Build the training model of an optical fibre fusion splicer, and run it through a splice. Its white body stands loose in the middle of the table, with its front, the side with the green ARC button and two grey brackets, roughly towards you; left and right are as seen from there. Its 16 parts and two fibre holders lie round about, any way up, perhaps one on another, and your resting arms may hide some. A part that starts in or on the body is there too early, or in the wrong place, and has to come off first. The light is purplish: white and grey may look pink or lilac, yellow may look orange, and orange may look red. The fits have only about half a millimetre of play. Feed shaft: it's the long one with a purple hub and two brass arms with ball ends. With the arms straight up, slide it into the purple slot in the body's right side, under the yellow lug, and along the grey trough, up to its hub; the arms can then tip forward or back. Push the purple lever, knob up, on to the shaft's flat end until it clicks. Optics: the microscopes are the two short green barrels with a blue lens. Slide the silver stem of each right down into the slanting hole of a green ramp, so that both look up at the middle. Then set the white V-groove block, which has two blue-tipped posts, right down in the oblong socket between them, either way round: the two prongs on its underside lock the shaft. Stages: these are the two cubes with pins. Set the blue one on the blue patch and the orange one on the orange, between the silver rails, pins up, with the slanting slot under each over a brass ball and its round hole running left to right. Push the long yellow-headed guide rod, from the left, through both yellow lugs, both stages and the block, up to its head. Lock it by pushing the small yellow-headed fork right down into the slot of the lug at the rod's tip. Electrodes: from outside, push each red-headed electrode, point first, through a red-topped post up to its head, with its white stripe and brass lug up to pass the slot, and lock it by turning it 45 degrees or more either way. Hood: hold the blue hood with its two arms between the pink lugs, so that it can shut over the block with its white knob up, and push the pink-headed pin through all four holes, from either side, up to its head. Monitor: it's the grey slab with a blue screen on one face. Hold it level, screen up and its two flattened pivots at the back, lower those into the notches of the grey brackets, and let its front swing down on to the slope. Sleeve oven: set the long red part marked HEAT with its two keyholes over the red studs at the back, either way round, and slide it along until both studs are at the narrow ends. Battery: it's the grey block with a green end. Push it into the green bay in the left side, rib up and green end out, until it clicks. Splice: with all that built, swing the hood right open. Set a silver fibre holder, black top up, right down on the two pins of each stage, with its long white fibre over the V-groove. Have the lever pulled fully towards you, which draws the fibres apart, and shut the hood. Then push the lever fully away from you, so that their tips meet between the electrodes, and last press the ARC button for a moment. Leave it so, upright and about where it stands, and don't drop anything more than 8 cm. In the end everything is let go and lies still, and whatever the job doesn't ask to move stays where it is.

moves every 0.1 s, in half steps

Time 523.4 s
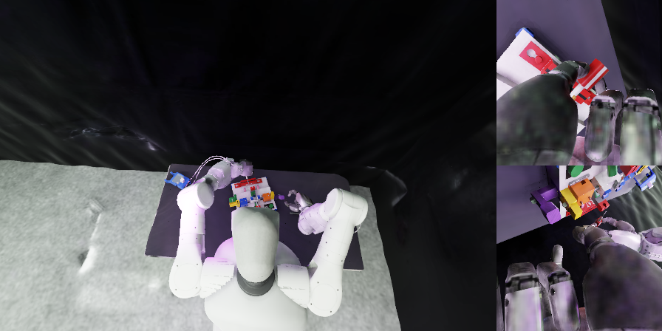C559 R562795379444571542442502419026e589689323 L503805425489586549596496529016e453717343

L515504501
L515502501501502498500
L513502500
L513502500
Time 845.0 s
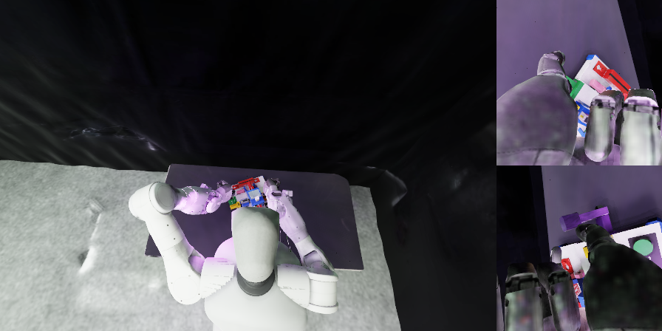C559 R547801401546568558563521425034e585780290 L472789386475569568594501534080e426681324

hold
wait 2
R500488500
R500476500
R500474500
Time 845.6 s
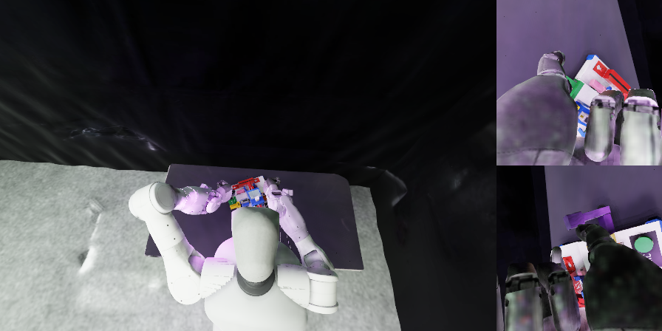C559 R546798401545568558563521425034e586780291 L472789386475569568594501534080e426681324

R502474501
R502472501e518486517
R500472500e519484519
R502476501
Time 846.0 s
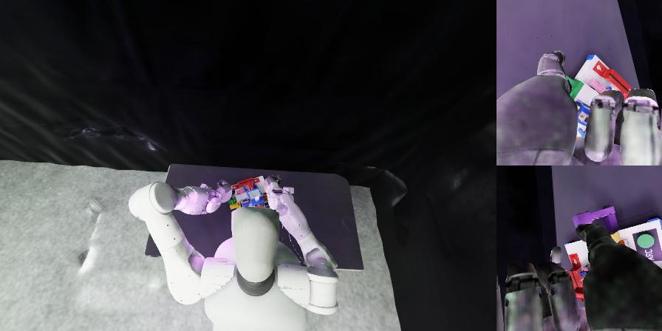C559 R547792401546568558563521425034e588777294 L472789386475569568594501534080e426681324

R500478500
R500474500
R500472500
R500474500e515484518
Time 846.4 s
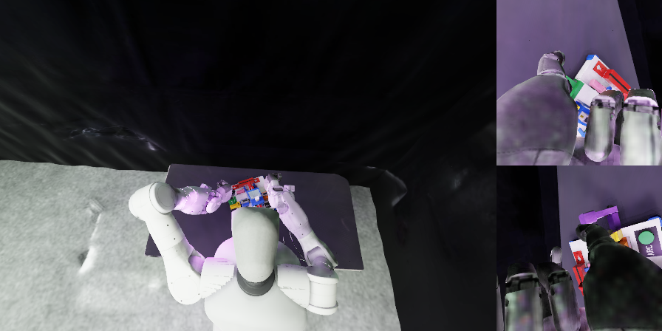C559 R546787401546568558563521425034e589776296 L472789386475569568594501534080e426681324

R500474500e517482518
R504472501
R500476500
R500488500
